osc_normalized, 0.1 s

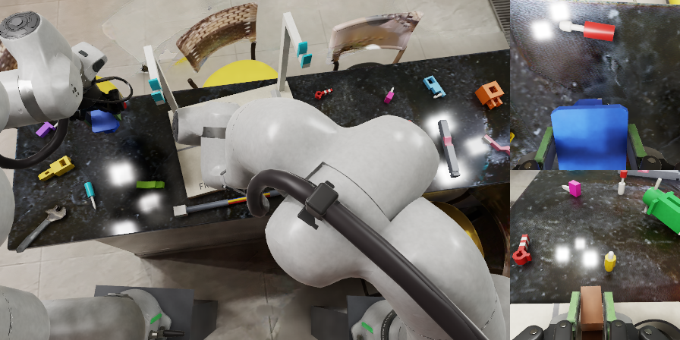R 495 -88 45, 25 -84 -48, -96 -29 1, 20. L 478 412 102, 0 0 -100, 25 -97 0, 61. Camera 75 5 917, 32 2 -95, 4 -100 -1

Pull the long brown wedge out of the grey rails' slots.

[0.000, 0.000, 0.000, 0.000, 0.000, 0.000, 0.99, 0.000, 0.000, 0.000, 0.000, 0.000, 0.000, 0.51]
